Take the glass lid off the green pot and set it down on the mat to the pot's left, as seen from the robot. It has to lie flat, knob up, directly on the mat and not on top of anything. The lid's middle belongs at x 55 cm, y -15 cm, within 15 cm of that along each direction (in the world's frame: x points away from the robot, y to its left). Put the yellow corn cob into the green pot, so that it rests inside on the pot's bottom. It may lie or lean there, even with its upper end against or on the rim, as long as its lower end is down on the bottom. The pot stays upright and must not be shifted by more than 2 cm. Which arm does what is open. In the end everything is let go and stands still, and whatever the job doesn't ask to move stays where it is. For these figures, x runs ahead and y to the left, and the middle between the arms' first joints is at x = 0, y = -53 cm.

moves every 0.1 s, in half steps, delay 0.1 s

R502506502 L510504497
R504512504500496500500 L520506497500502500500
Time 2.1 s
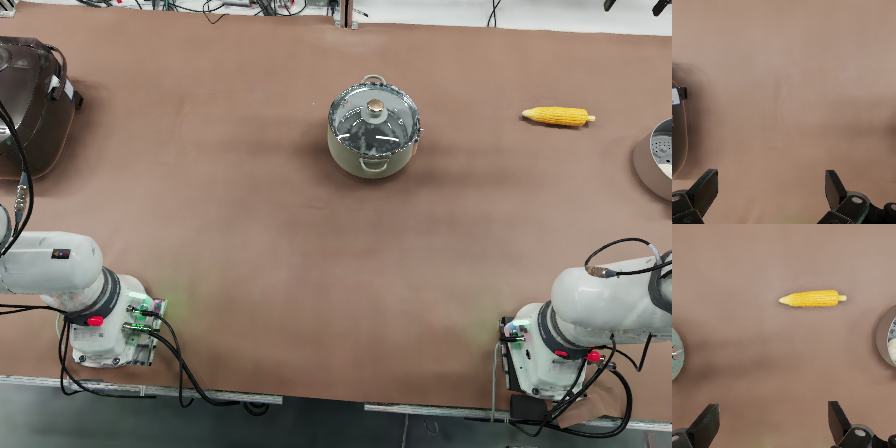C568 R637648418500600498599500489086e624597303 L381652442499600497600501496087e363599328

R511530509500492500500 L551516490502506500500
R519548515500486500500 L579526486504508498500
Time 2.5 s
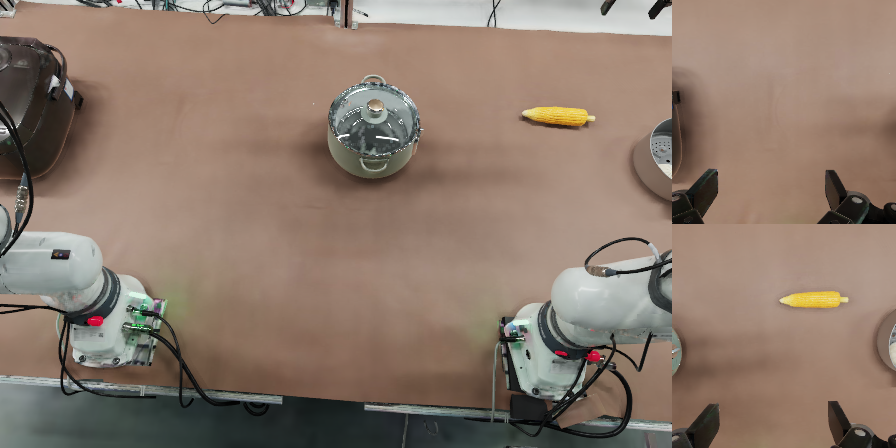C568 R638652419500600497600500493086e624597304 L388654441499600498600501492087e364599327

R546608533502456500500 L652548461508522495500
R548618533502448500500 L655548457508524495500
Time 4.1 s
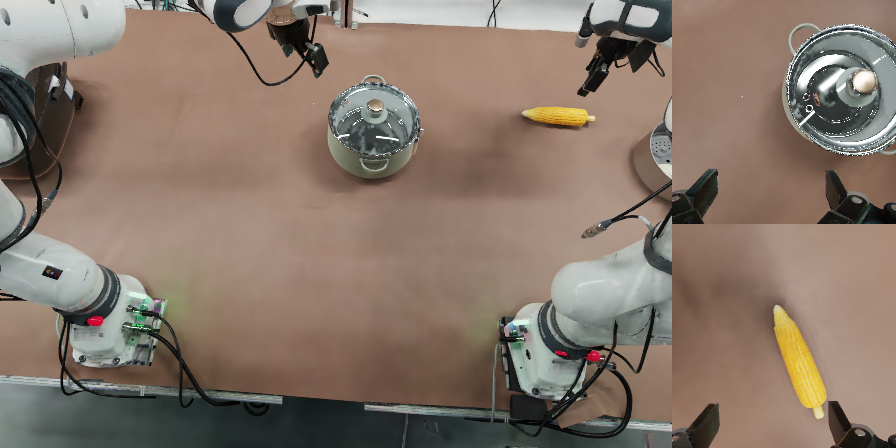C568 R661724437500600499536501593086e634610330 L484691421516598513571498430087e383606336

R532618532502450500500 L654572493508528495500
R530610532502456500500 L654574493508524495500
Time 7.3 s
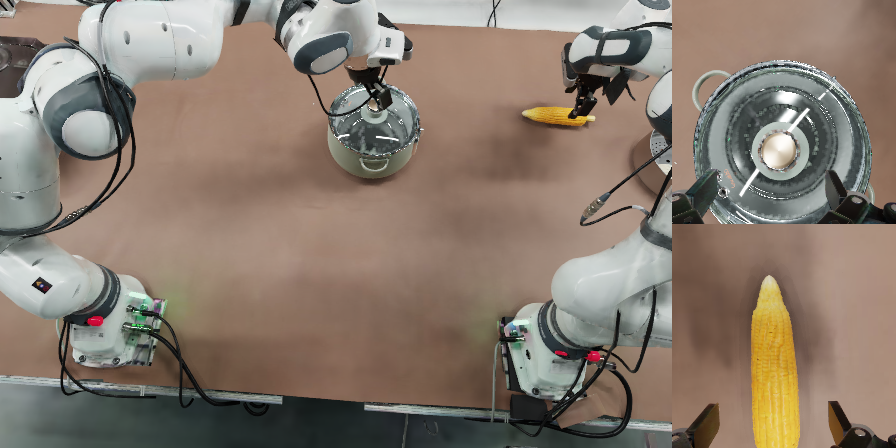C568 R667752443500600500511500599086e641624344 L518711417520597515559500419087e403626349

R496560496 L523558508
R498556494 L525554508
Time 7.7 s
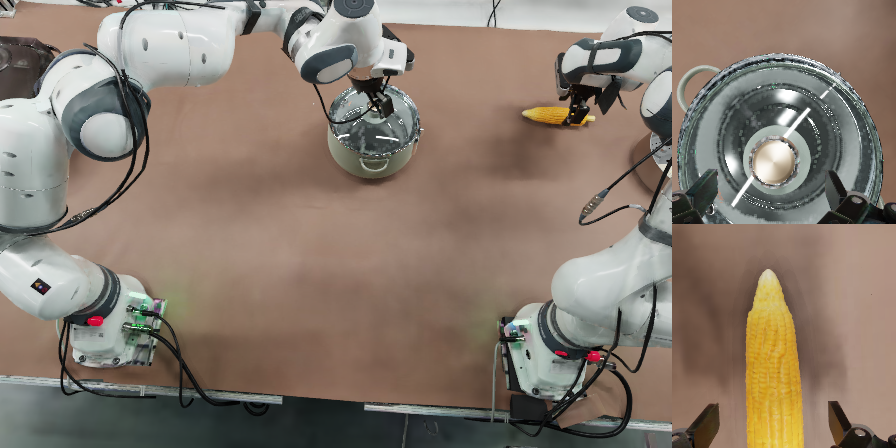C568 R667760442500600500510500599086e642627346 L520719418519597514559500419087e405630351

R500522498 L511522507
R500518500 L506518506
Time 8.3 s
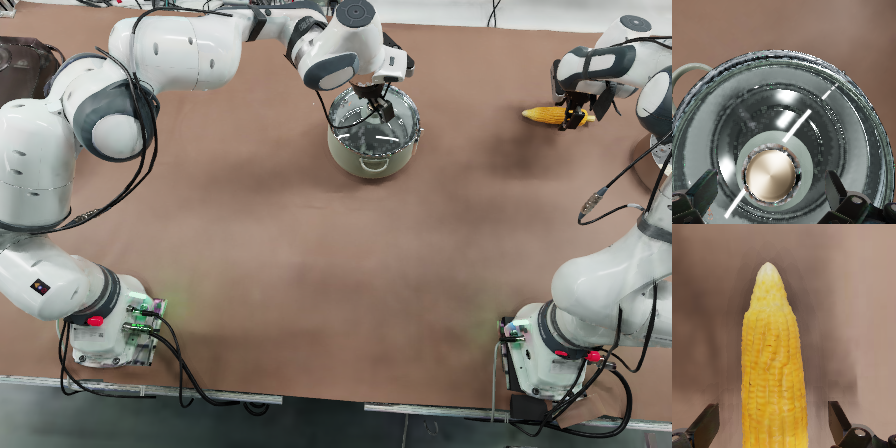C568 R667764442500600500510500600086e642629348 L521724418519597514559500419087e407632352

L504498504
L504498504
L504498502
L504498502
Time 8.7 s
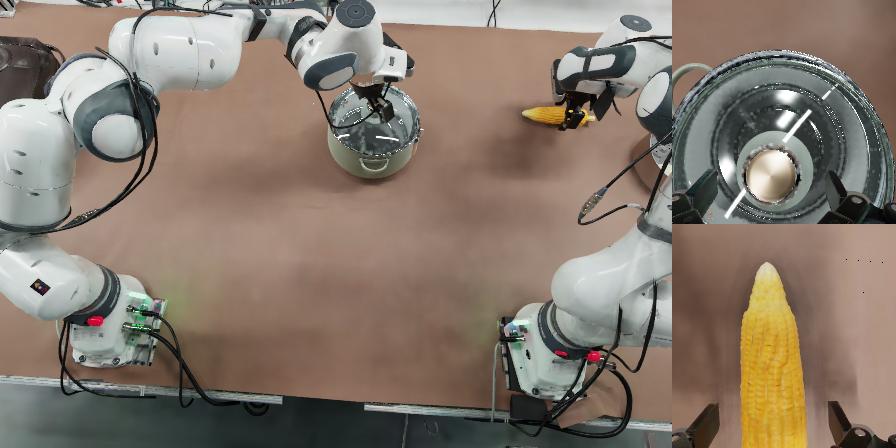C568 R667764442500600500510500600086e642629348 L521724418519597514559500419087e407632352

hold
hold
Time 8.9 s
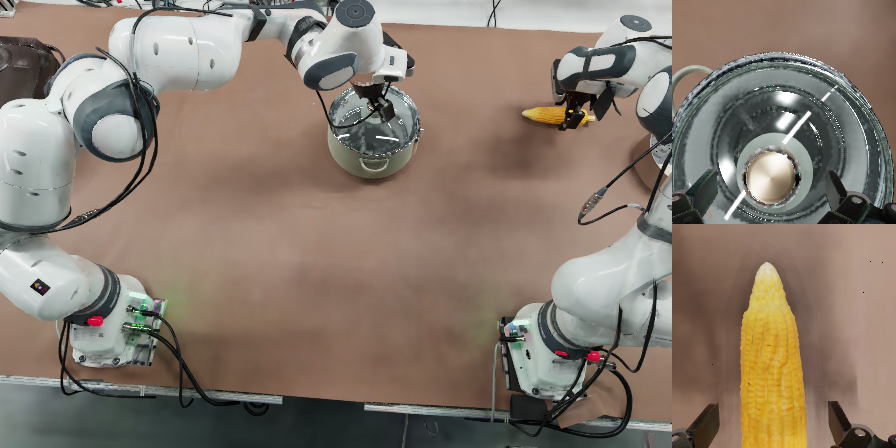C568 R667764442500600500510500600086e642629348 L521723418520597514559500419087e407632352

hold
hold
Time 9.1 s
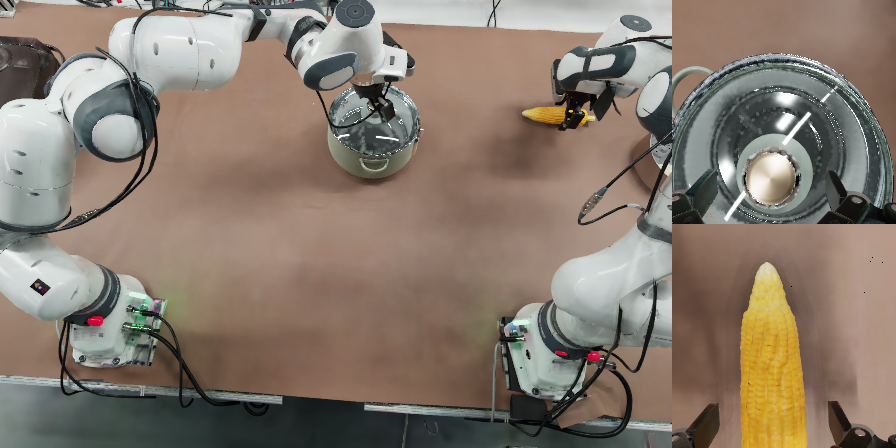C568 R667764442500600500510500600086e642629348 L521723419520597515559500419087e407632352

hold
hold
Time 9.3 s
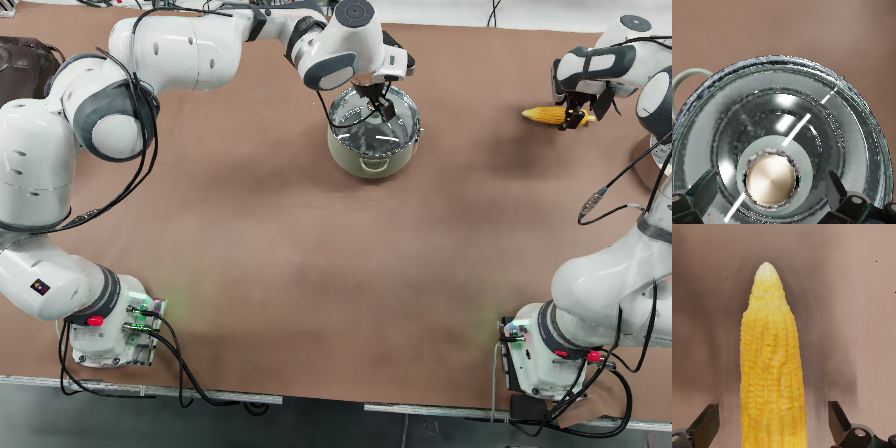C568 R667764442500600500510500599086e642629348 L522723419521597515559500419087e407632352

hold
hold
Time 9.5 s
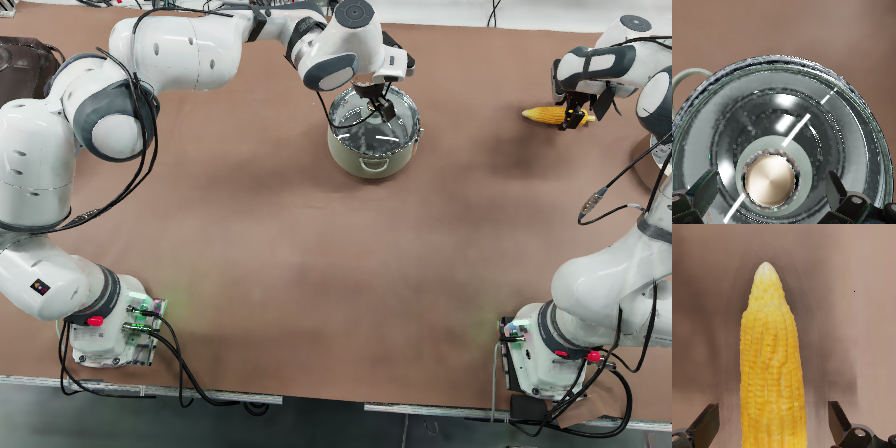C568 R667764442500600500510500599086e642629348 L522724419521597515559500419087e407632352

hold
hold
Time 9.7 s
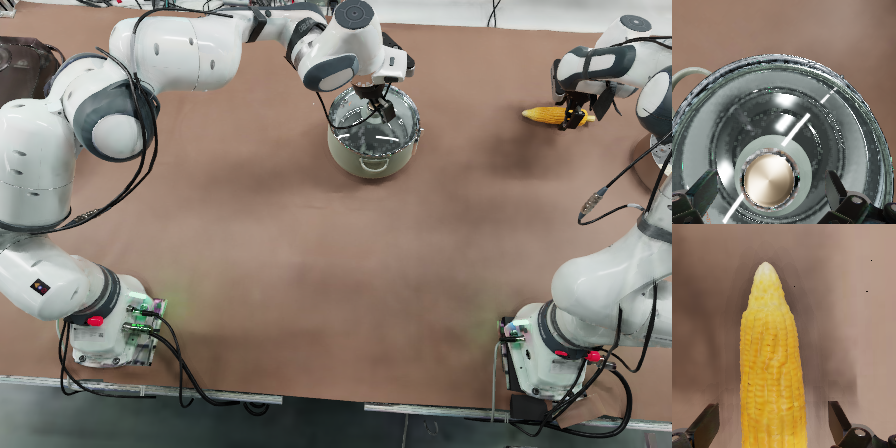C568 R667764442500600500511500599086e642629348 L522724418521597515559500419087e407632352

L498496500
R500500498500498500460 L498496500500500500460
R500500498500498500460 L498496500500500500460
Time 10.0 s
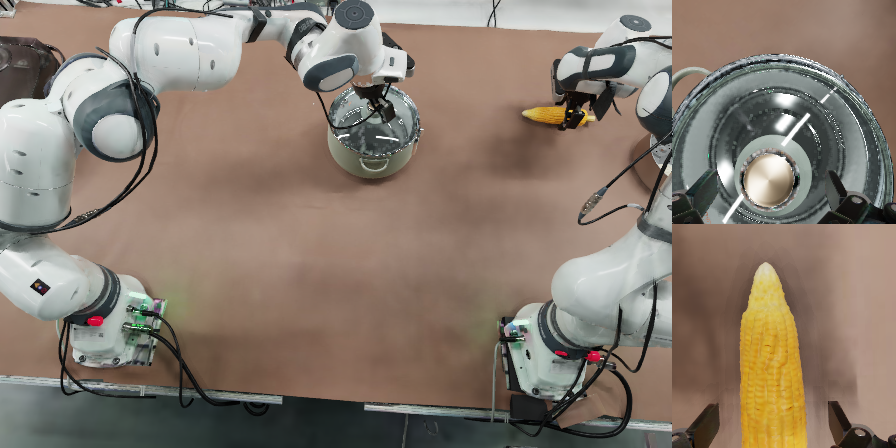C568 R667764442500600500510500599085e642629348 L522724418521597515559500419086e407632352

R500500498500498500460 L498496500500500500460
R500500498500498500460 L498496500500500500460
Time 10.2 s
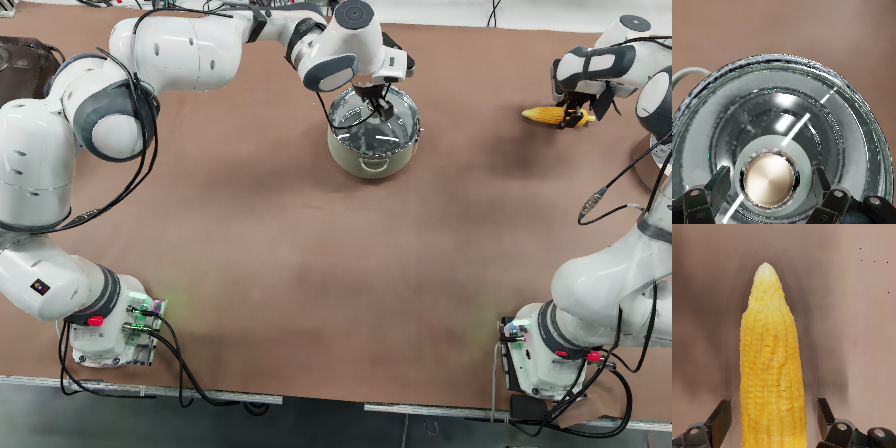C568 R667764442500600500510500599063e642629348 L522724418521597515559500419062e406632352

R500500498500498500460 L498496500500500500460
R500500498500498500460 L500498496498500500460
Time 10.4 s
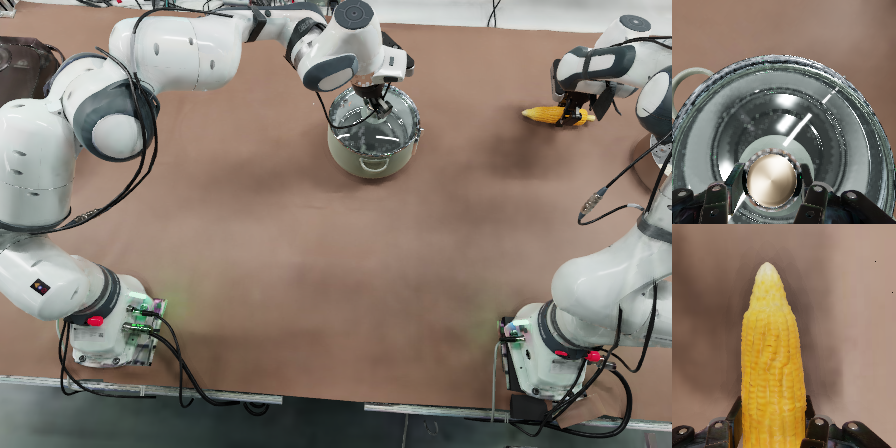C568 R667764442500600500510500599044e642629348 L521724419521597515559500419047e406632352

R500500498500498500460 L500498496498500500460
R500500498500498500460 L500498496498500500460
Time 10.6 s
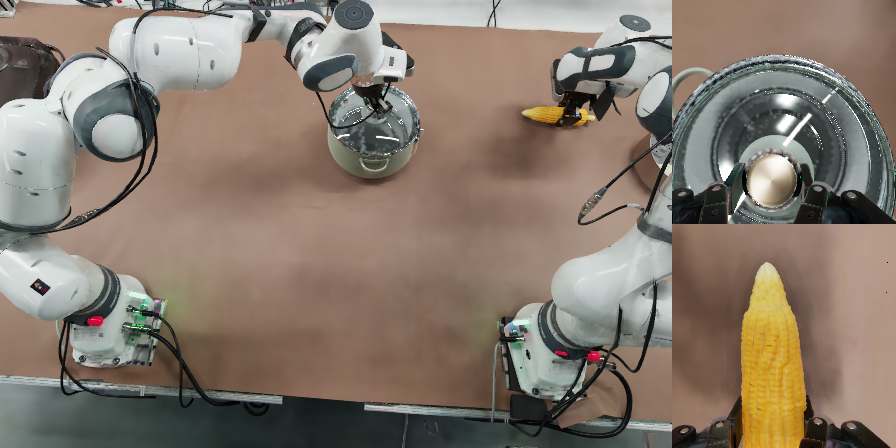C568 R667764442500600500510500599044e642629348 L521724419521597515559500419047e406632352

R500500498500500500460 L500498496
L500498496
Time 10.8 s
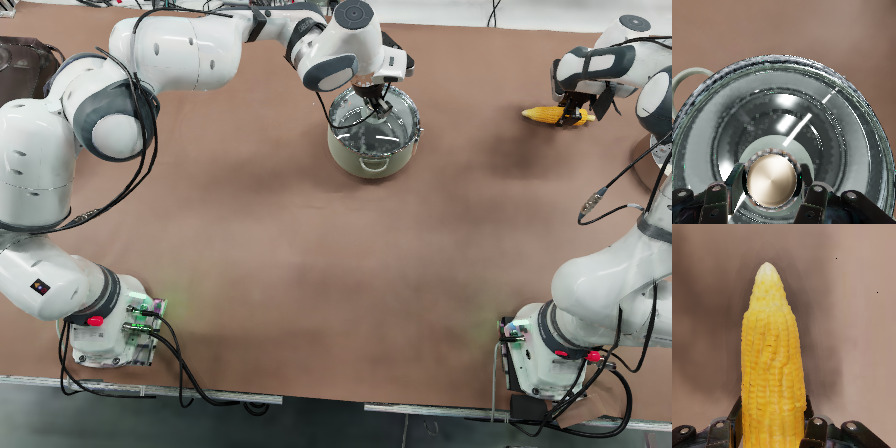C568 R667764442500600500510500600044e642629348 L521724419521597515559500419047e406632352

L500496496
L500498496
L500498496
R498490498 L500486496
R494480496 L500476496
R486454495 L500458496
R477428494 L500440496
R461388489 L488404497
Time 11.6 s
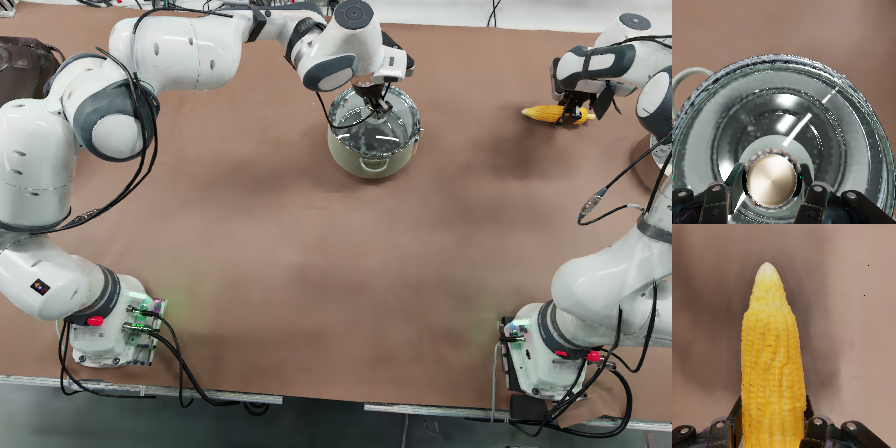C568 R666761443501600501509498600044e641627347 L521724419520597515559500419047e406632352

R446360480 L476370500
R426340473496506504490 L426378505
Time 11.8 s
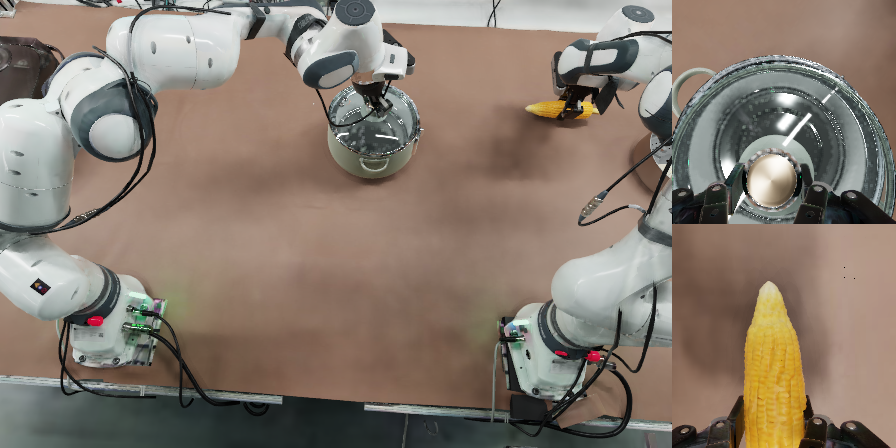C568 R663753444501600502508498600039e639623344 L520718419520597515559501419047e405630351

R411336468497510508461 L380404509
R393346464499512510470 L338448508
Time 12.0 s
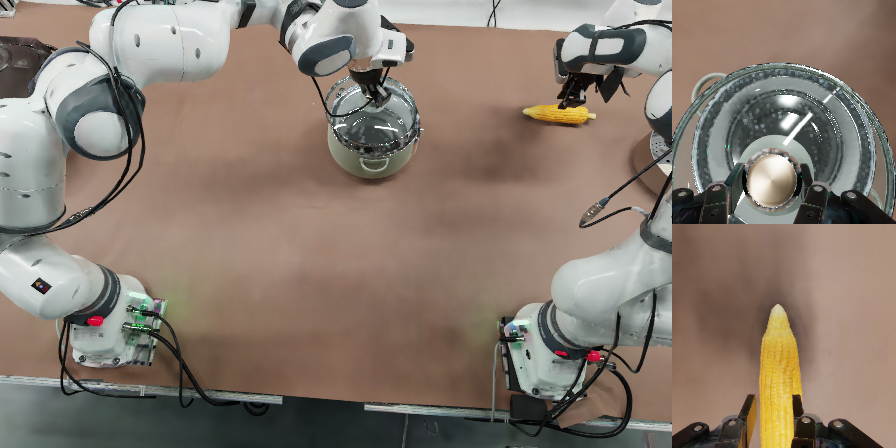C568 R658741443501600502509498600021e636617339 L516709420520597515560500420047e401624349

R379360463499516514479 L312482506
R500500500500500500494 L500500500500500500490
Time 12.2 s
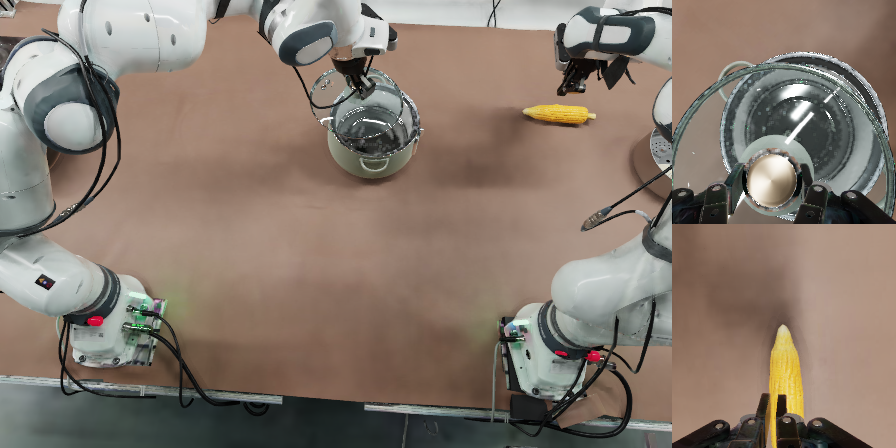C568 R652732442500600502511498599003e634613334 L506708422520597515560500420047e395620348

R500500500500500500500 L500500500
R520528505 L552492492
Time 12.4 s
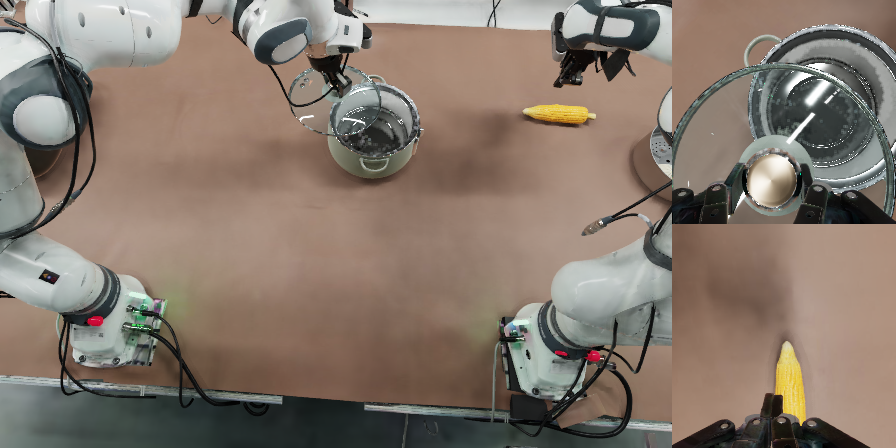C568 R649727441500600503511497599000e632610331 L496709423518597515561501420047e390615346

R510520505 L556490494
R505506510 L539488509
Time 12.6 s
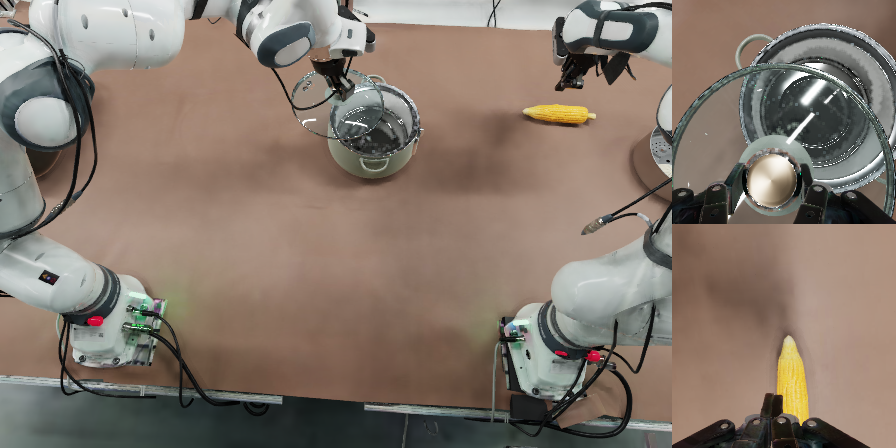C568 R650729441500600503512497599000e632611332 L499710421519597514560500420047e391616346

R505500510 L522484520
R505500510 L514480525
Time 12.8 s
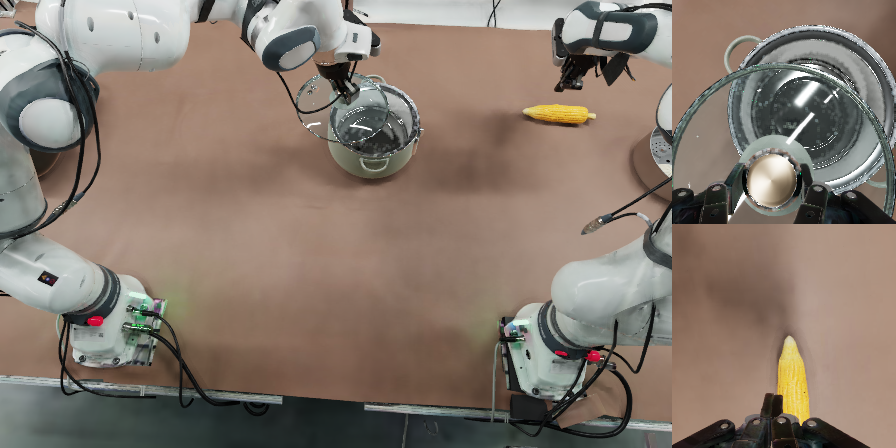C568 R650729441500600502512498599000e633611332 L501710420519597513560499420047e392616347

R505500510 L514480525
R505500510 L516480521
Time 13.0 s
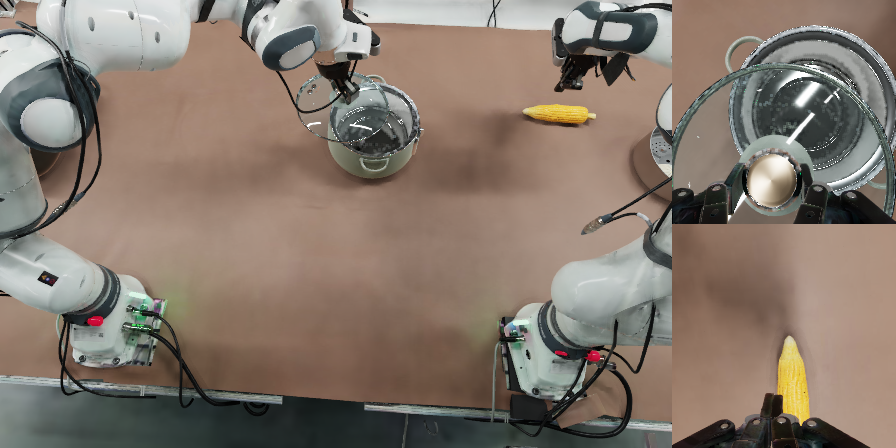C568 R650729441500600502512498599000e633611332 L501710420519597513560499420047e392616347

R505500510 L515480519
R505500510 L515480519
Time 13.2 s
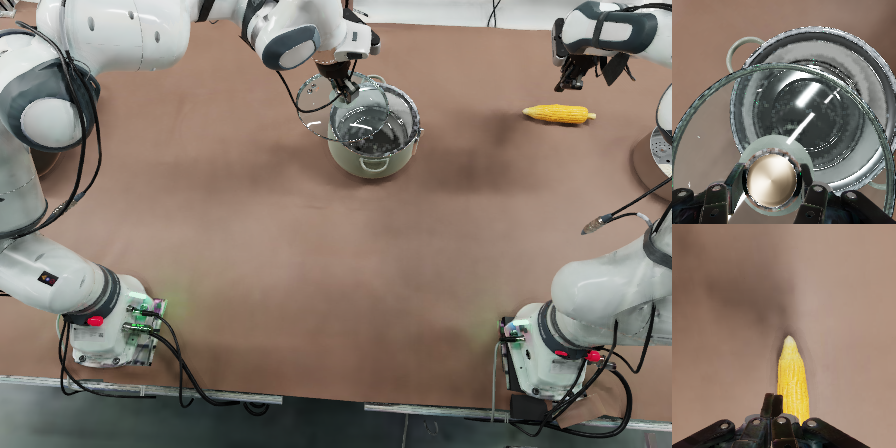C568 R650729441500600503512497599000e633611332 L501710420519597513560499420047e392616347

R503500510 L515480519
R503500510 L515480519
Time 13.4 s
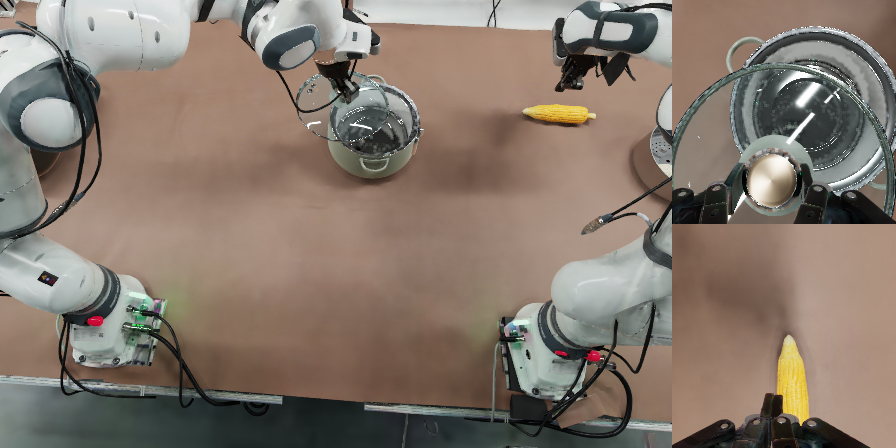C568 R650729441500600503512497599000e633611332 L501710420519597513560499420047e392616347

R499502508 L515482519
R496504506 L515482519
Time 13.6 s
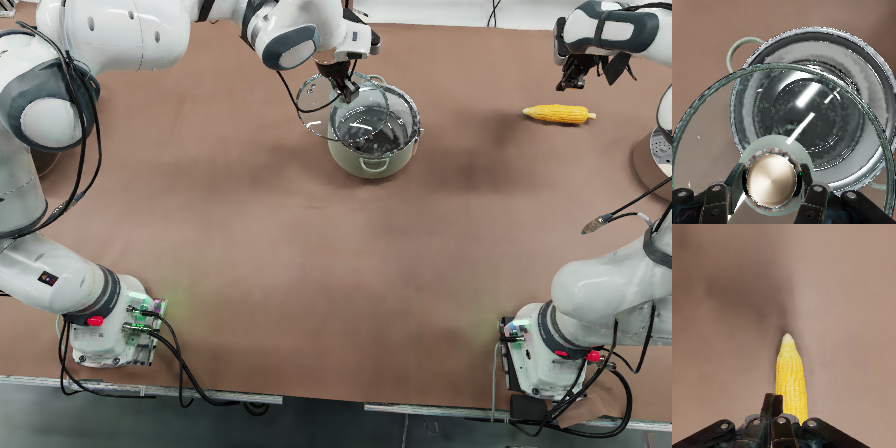C568 R651729441500600503512497599000e633611332 L501710421519597514560499420047e392617347

R496504504 L513484517
R496504504 L511488513
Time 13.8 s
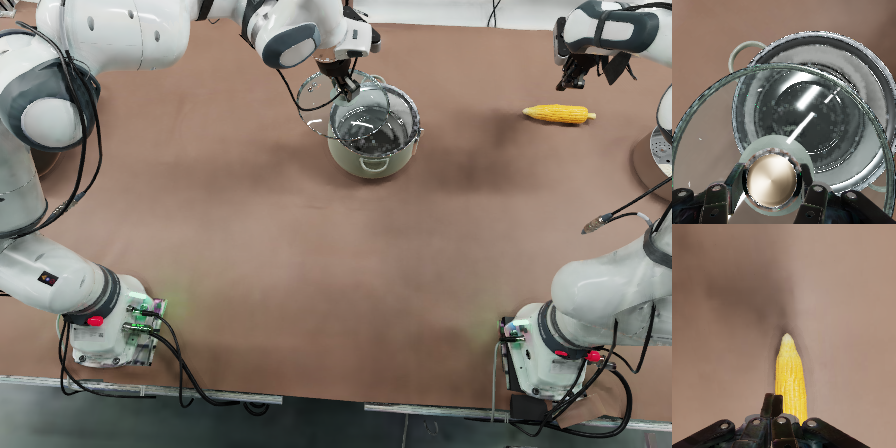C568 R651729441500600503512497599000e633611332 L501709421520597514560499420047e392617347

R496502504 L511490511
R496502504 L511492509
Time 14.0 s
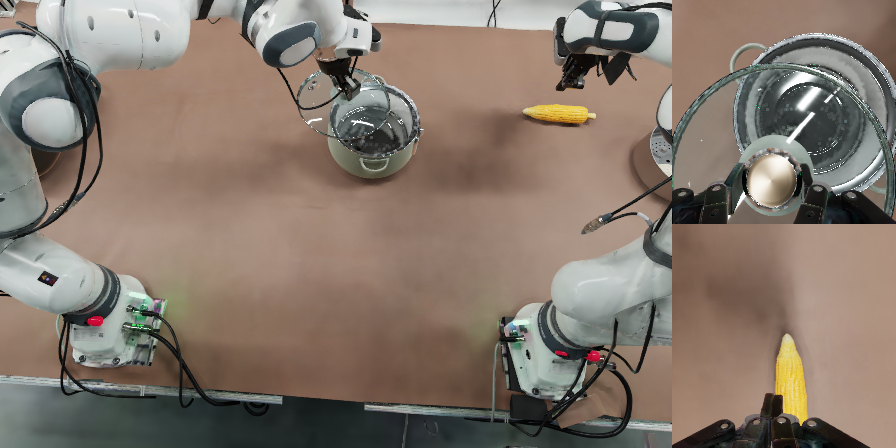C568 R650729441500600503512497599000e633611332 L502709422520597514560500420047e392617347

R496502504 L508494505
R498502504 L506498504
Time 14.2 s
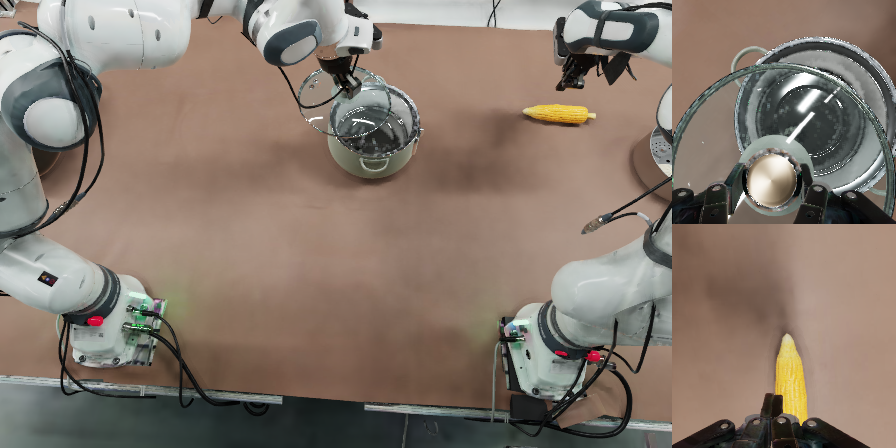C568 R650729441500600503512497599000e633611332 L502708422520597515560500420047e393617347

R498502504 L504498502
R498502504 L502498502
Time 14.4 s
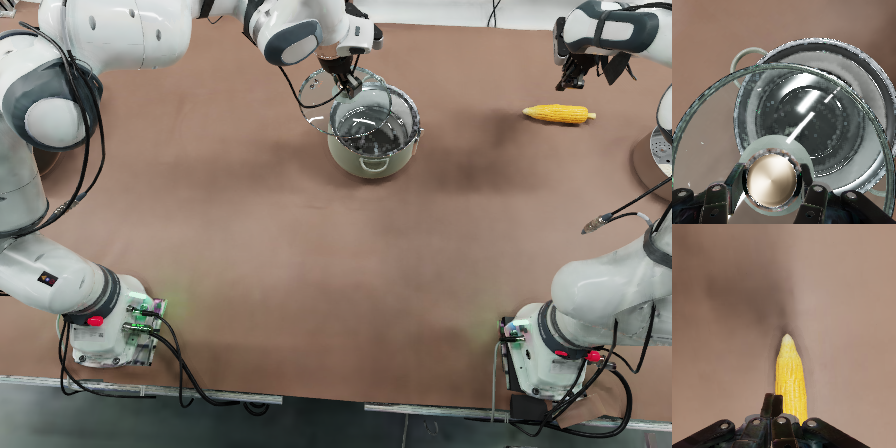C568 R650729442500600503512497599000e633611332 L503708422520597515560500420047e393617348

R498502504 L502496502
R498502504 L502496502
R498502504 L502496504
L502496504
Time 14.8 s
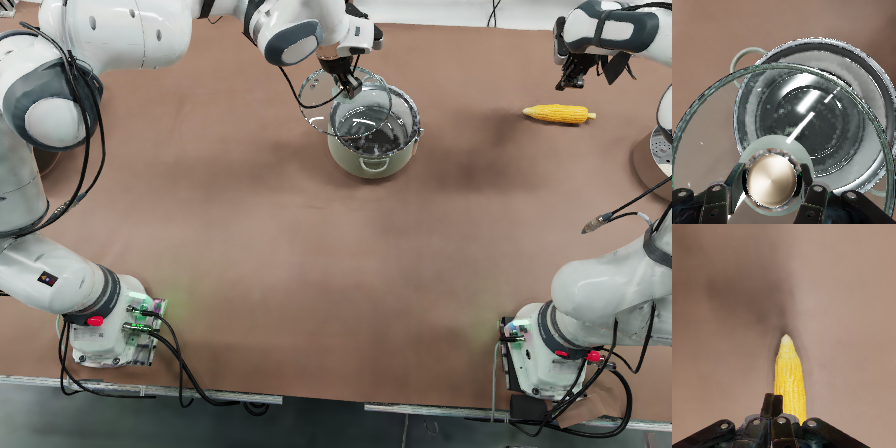C568 R650729442500600503511497599000e633612333 L503708422520597515560500420047e393617348

L502496502
L502496502
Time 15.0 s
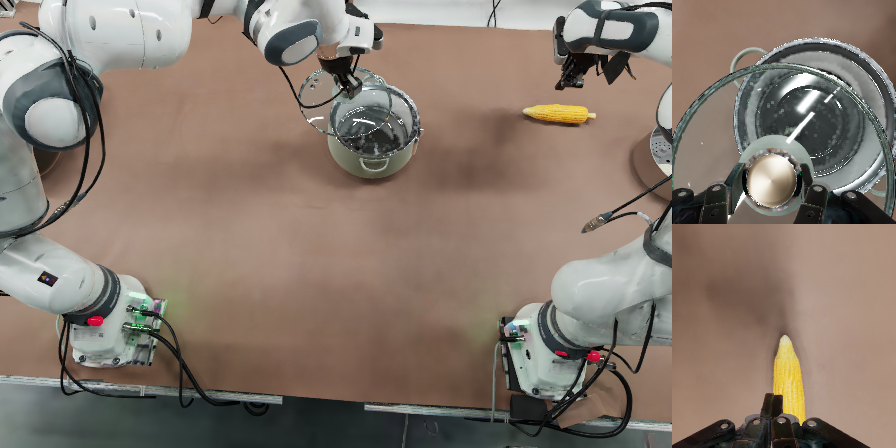C568 R650729442500600503511497599000e633612333 L503708422520597515560500420047e393617348

L502498502
R498500496 L502498502
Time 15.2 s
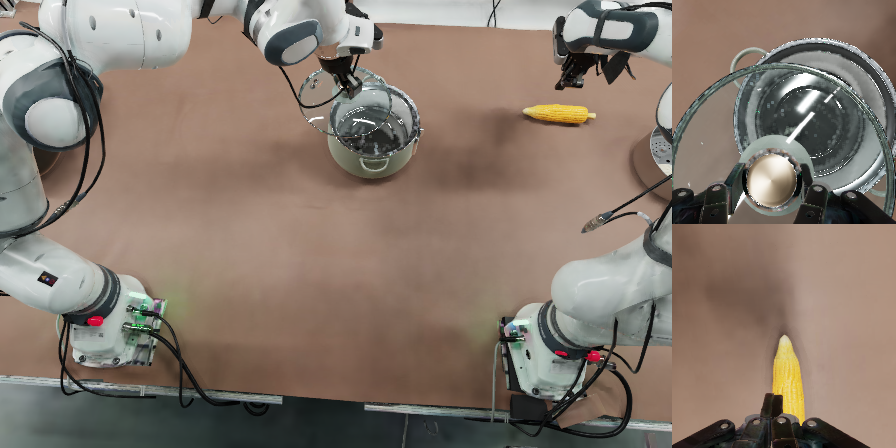C568 R650729443500600503511497599000e633612333 L503708422520597515560500420047e393617348

R504504498498500500540 L490498503
R510508497498500500540 L480498503
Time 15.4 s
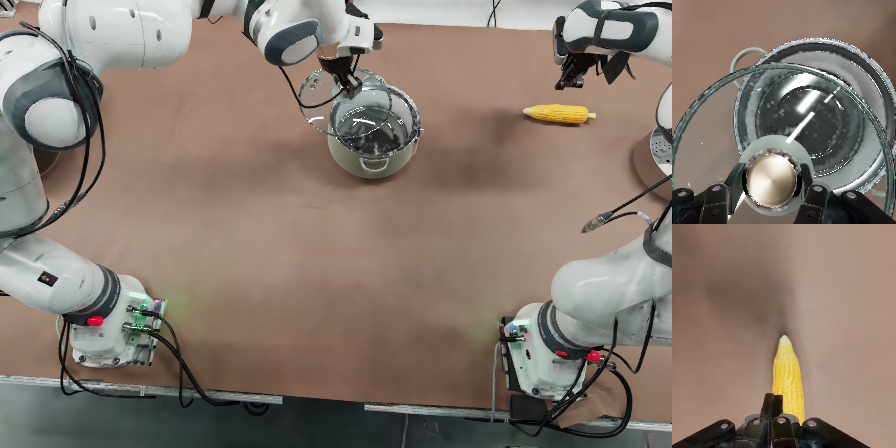C568 R650729443500600503511497599001e633612333 L503708422520597515560500420047e393617348

R526522502498500500540 L462500505
R542534505498500500540 L444500504
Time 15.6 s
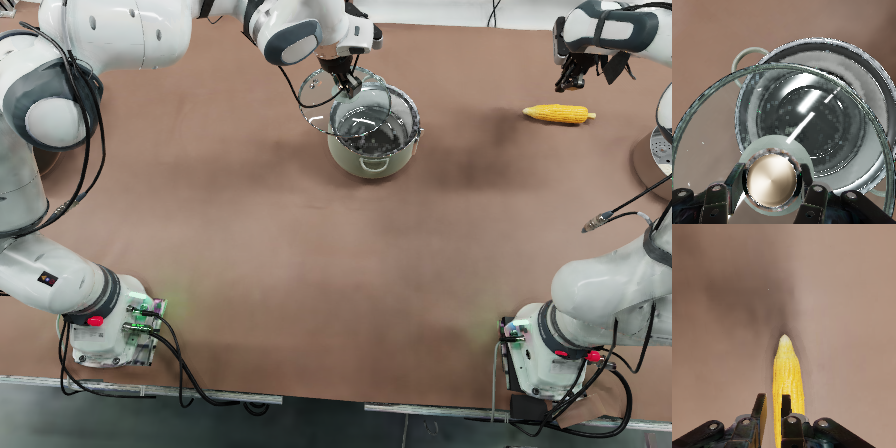C568 R651730442500600503511497599025e634612333 L502709423520597515560500420047e392617348

R561550512498498500540 L410500505
R575564517496498500540 L382498501
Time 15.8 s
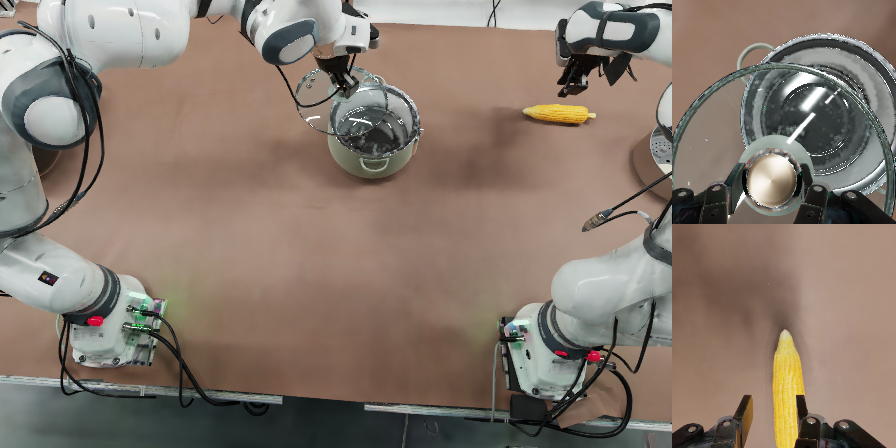C568 R654732442499600502511498599042e635613334 L499710424519597515561500421047e391617348

R578578520498498500538 L345496497
R574590523498498498526 L321496491
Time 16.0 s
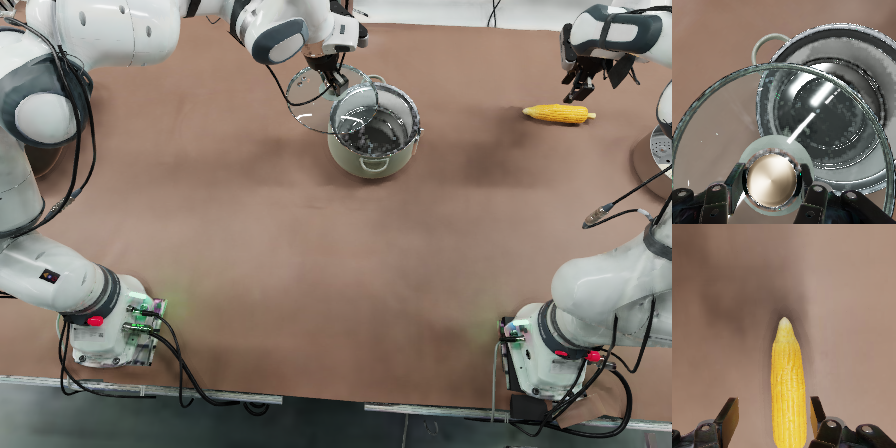C568 R660738443499600500510500599071e638617338 L490711427519597515561501421047e387614346

R554600522500498498515 L304496486
R537606519 L298498483
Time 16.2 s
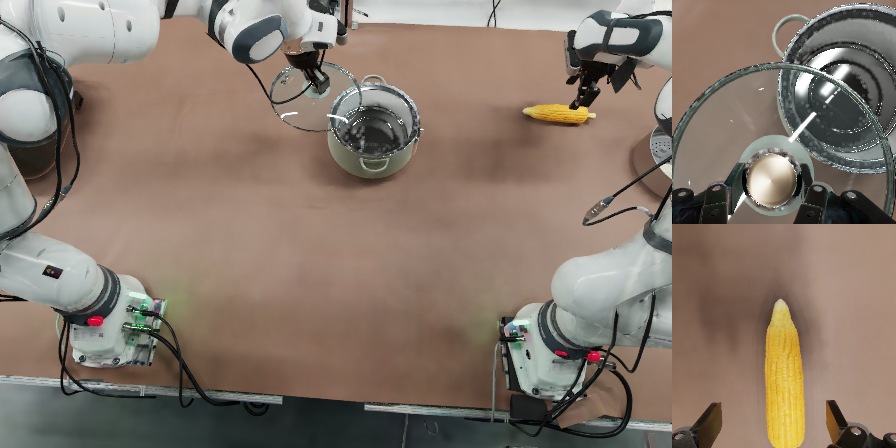C568 R664743443498600500510500599084e640620340 L480711428519597514560500420047e383610344

R521596517 L298500481
R511584511 L302502480
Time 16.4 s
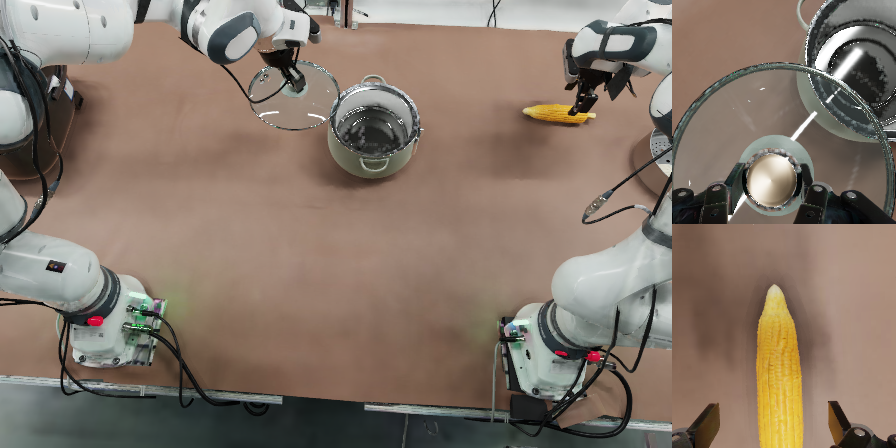C568 R667751444498600500510501599086e642625344 L466712430519597514560499420047e377606339

R509560509 L306508482
R507540508 L310516486
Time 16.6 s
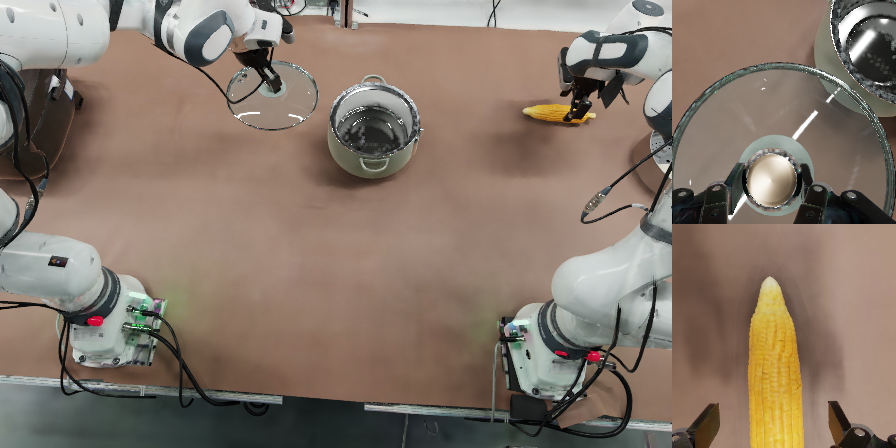C568 R667760445497600499510501600086e644629347 L449713430519597513560499420047e372602333

R507526508 L323544489
R506520506 L335570490
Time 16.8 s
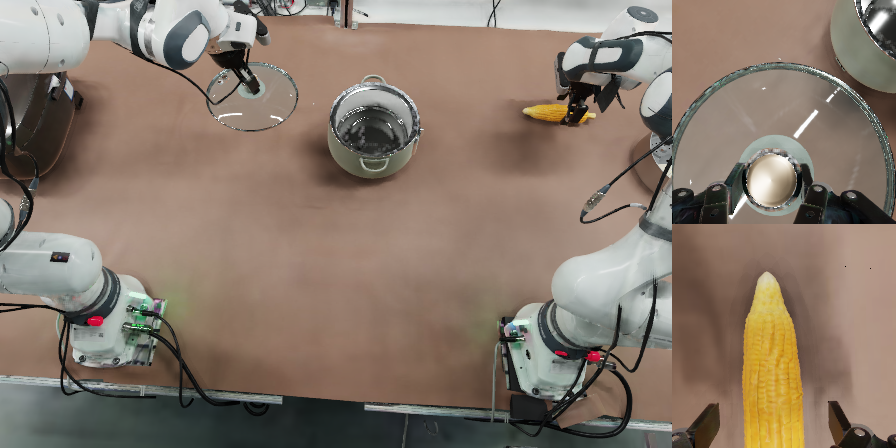C568 R667762445497600499510501600086e644630348 L439715430519597513560499420047e370600330

R506520506 L371608489
R506520504 L403636489
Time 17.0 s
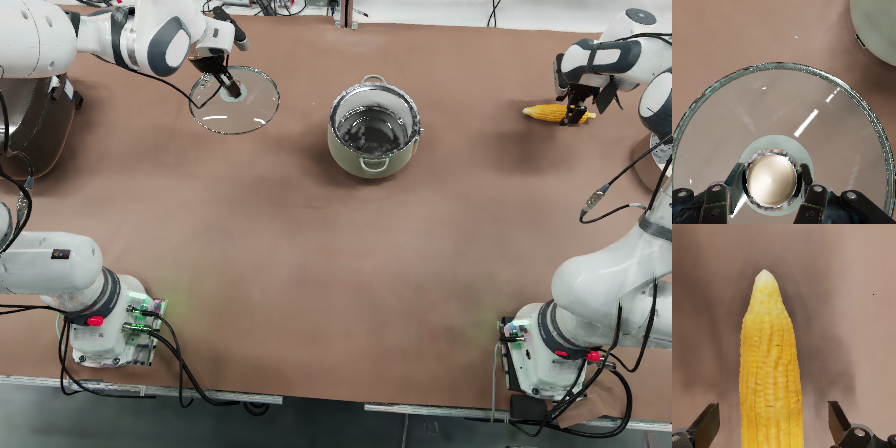C568 R667763445497600500510501600086e644631349 L424722431519597514560500420047e368600330

R506514504 L445648490
R506510504 L473654494
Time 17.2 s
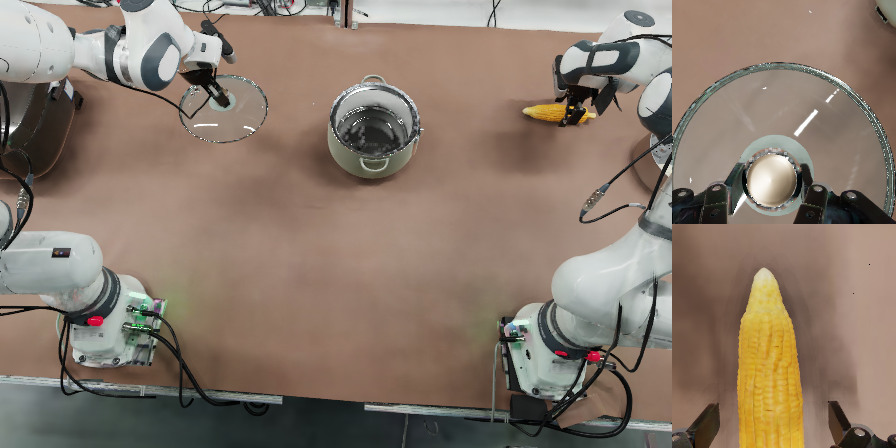C568 R667764445497600500510501600086e644632349 L419730430519597514560500420047e367601332

R506504504 L490628499
R506500504 L496602502
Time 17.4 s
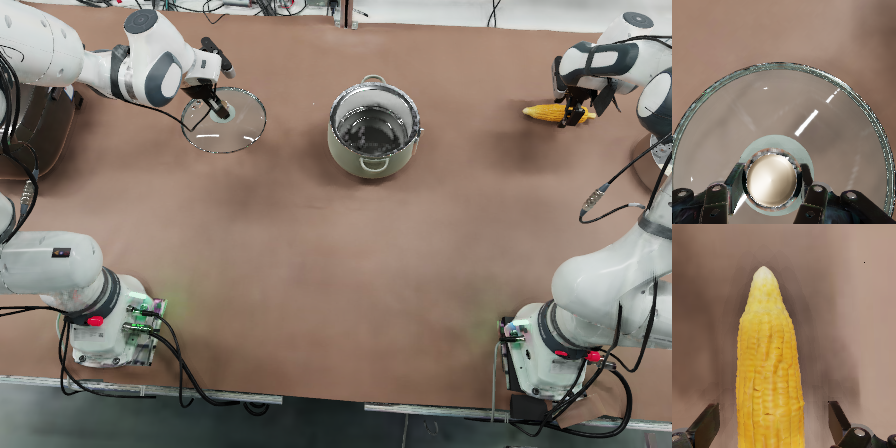C568 R667765445497600500510501600086e644632349 L417744429520597514560499420047e367605341

R506500504 L498566502
R506500504 L498540506
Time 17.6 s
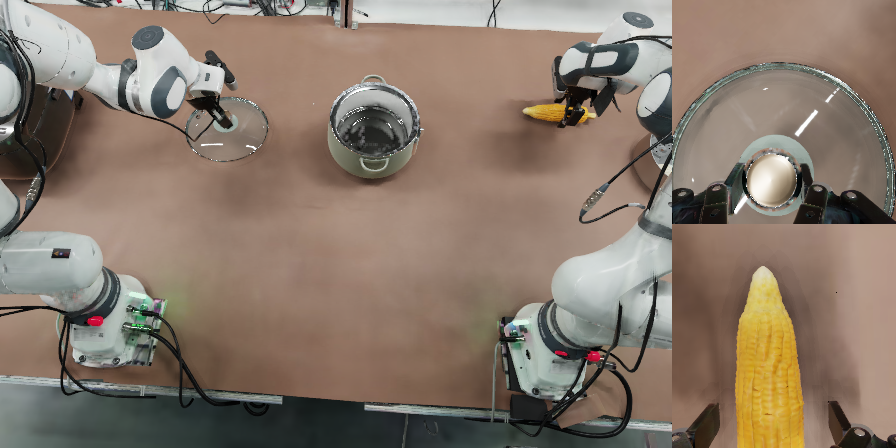C568 R667765445497600500509500600086e644632349 L418752428520597513559498419047e367608346

R506500502 L496522506
R506500502 L494516506
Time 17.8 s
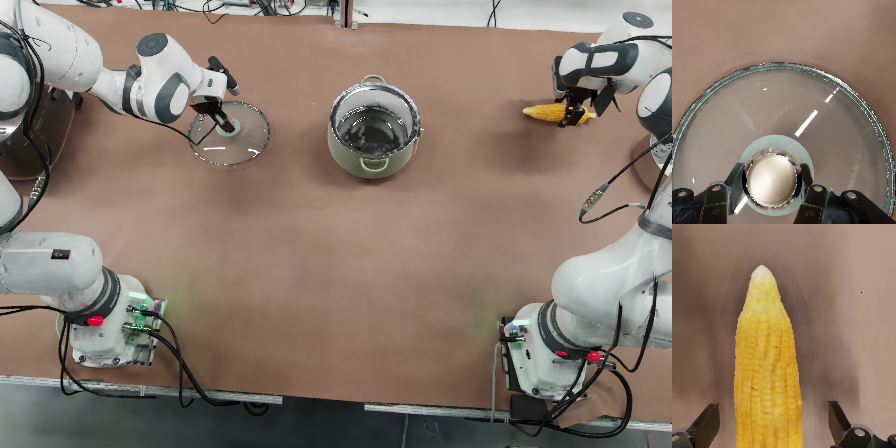C568 R667765445498600500509500600086e644632349 L418754429520597513559498419047e367610349

R504502502 L492510503
R502502500 L492508501
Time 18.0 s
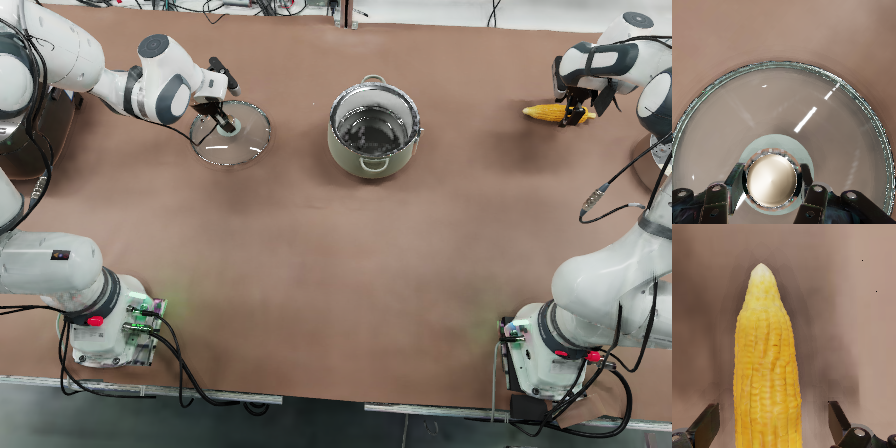C568 R668765445498600500509500600086e645632349 L418755429520597514559499419047e367610349

L492506499
L492506499
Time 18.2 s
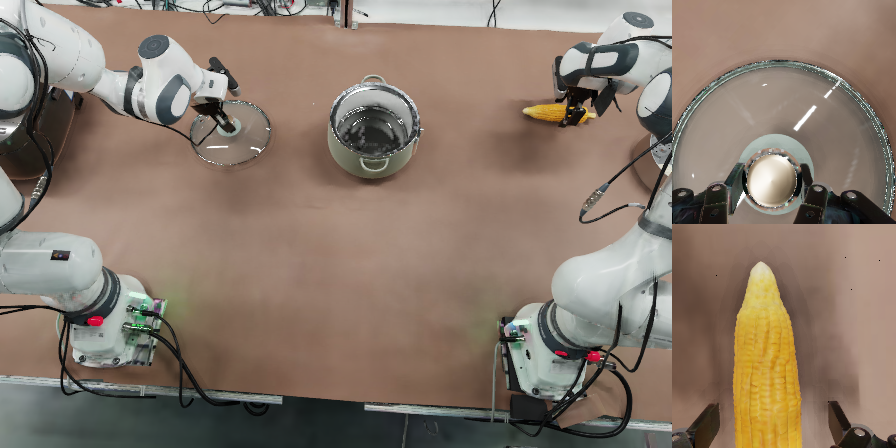C568 R668765445498600500509500600086e644632349 L418755429520597514559499419047e368610349

L492506499
L492506499
L492506499
L492504499
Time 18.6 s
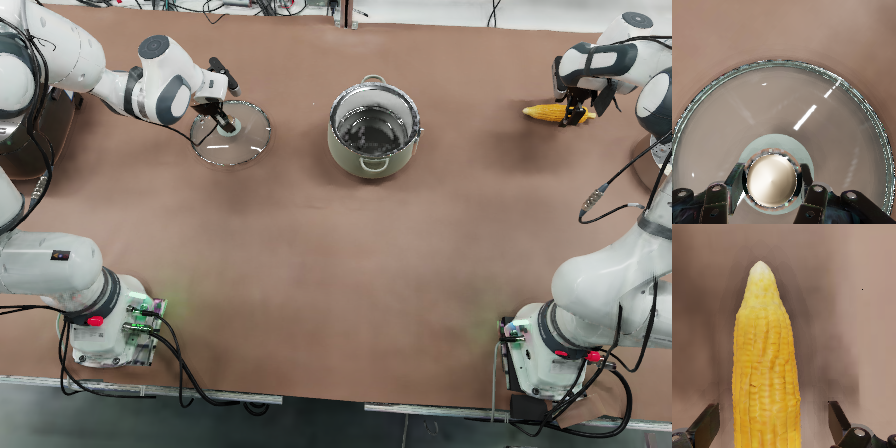C568 R668765446499600500509500600086e644632349 L418755430520597514559500419047e368611350

L494504496
L494502494
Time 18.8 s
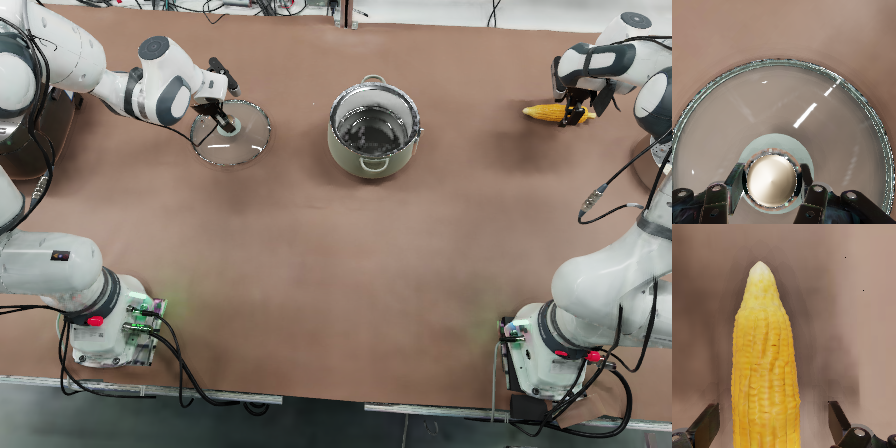C568 R668765446499600500508500600086e644633350 L418756430520597515560500420047e368611350

L496500494
L496500494
